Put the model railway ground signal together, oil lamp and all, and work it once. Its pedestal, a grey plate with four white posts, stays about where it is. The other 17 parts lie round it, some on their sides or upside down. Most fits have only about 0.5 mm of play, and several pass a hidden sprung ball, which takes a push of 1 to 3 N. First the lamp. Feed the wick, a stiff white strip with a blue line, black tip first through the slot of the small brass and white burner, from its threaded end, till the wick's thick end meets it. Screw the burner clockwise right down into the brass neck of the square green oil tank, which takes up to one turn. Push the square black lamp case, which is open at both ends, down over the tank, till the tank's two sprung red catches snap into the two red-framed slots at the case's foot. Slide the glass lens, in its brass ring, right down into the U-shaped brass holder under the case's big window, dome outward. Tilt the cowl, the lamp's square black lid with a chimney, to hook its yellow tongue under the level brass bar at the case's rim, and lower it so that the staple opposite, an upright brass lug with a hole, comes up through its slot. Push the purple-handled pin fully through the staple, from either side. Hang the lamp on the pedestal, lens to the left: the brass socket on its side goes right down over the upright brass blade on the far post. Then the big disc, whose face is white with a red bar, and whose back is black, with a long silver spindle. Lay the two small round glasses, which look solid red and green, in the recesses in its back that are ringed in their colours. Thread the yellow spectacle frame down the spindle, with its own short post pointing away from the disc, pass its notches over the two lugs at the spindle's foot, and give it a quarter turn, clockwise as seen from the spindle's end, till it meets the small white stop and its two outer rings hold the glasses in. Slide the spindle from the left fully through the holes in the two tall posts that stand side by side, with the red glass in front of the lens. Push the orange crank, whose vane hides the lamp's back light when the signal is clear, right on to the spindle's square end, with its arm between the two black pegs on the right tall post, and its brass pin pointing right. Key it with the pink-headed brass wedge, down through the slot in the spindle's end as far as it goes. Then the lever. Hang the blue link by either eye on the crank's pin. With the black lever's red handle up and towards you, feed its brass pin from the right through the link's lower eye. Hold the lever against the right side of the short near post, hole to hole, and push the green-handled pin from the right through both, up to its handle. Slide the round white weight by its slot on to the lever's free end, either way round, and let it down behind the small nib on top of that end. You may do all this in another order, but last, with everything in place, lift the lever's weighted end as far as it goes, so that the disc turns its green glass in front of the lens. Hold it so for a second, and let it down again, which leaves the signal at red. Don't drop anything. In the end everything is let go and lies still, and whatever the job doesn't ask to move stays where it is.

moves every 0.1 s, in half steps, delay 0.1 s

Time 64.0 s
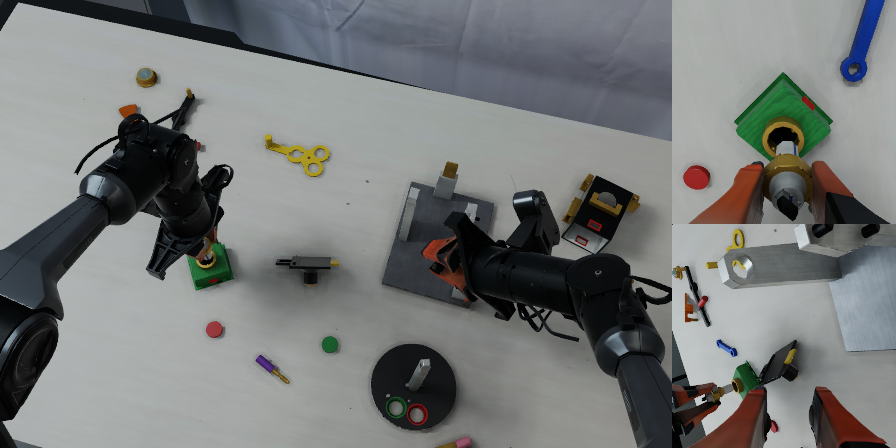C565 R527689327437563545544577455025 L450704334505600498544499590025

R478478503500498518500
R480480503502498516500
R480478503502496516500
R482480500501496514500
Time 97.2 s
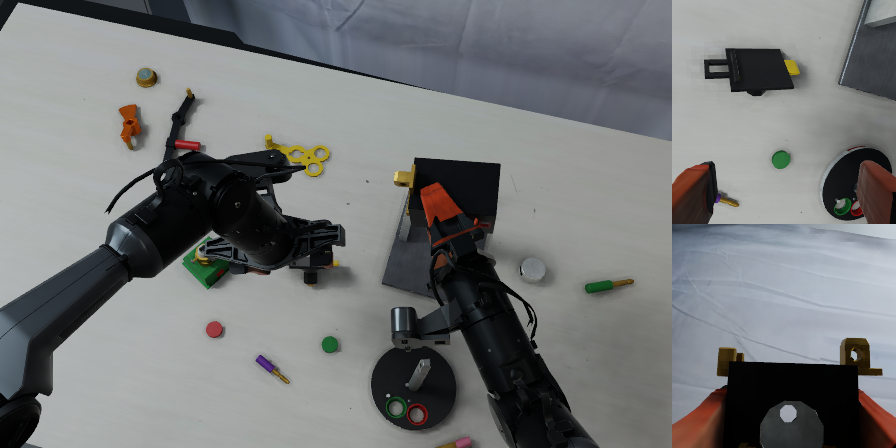C565 R526654328462493592477404483058 L485686327534594504593465508075

R475562481501494477490 L518474500486466483500
R483572498492496483490 L516478498488474484500
R490560502491498490490 L518476498486472485500
R496540501494500493490 L520472499483468481500
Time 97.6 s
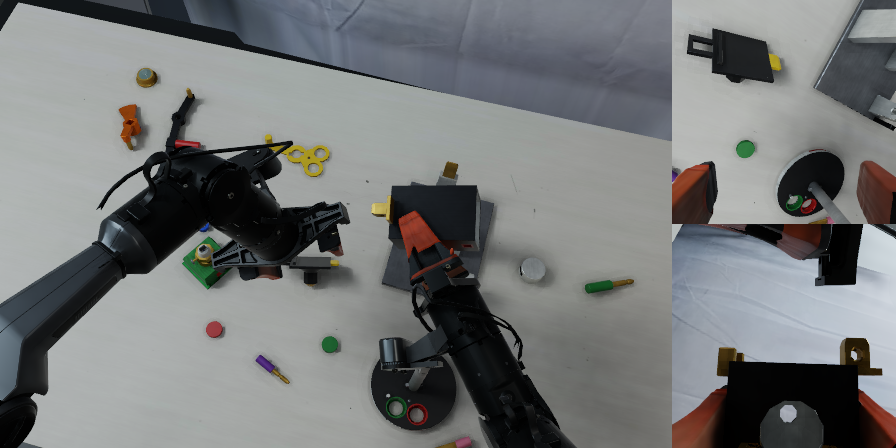C565 R524660326460496591470406483058 L487683326540591504588460525075

R498522500 L520468499481462480500
R500518500 L520466499481462480500
R502518501 L522466499480462478500
R502520501 L524464498478464478500
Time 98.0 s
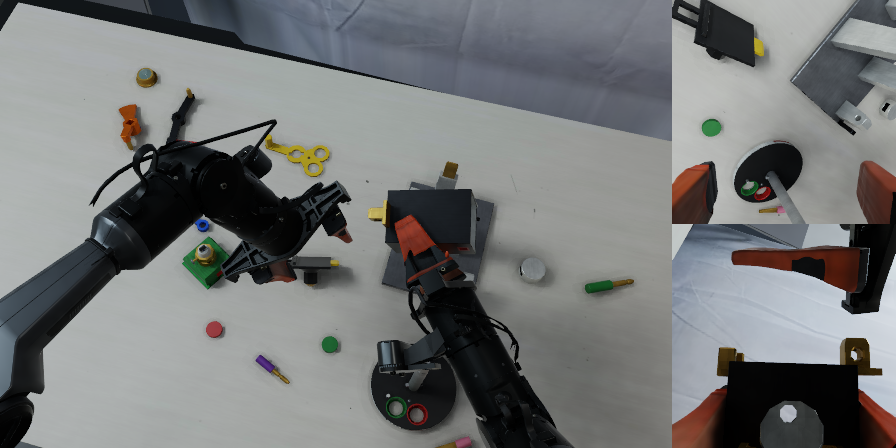C565 R523661326459496591469407482058 L491679324550586504573455551075

R502518501 L524464498478464478500
R502512500 L522464499476464479500
R502504500 L522464499476464479500
L523462501474464477500
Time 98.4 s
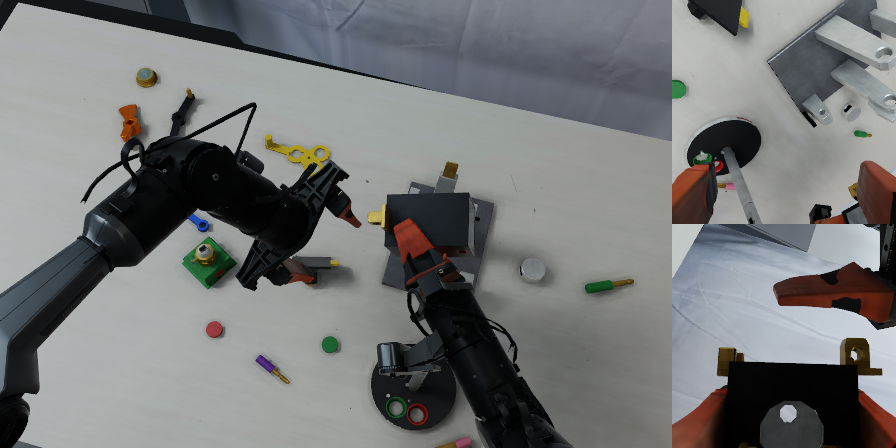C565 R523663326459498591468407484058 L496675323559581504555456571075

L523462501474466477500
L523460501474466477500
L522460499474468477500
L525460500472468478500
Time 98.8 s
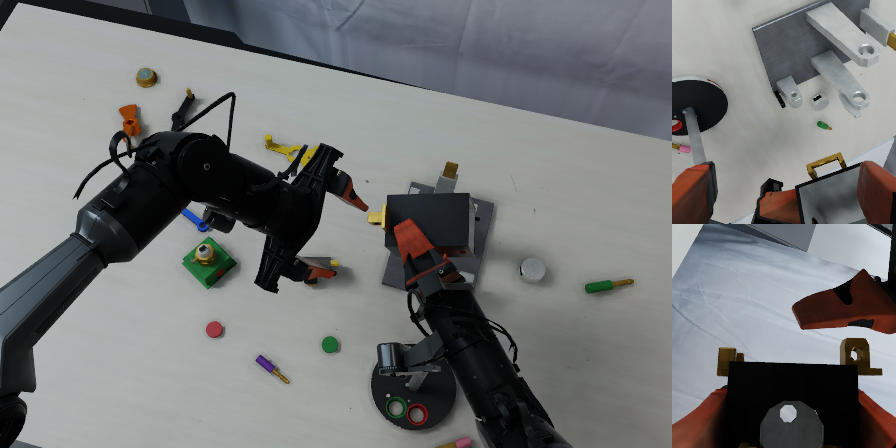C565 R523663326459498591468407484058 L499670322566575505537462585075

L525462500472470478500
L523466501475472481500
L516476500480480486500
L516484500485484489500
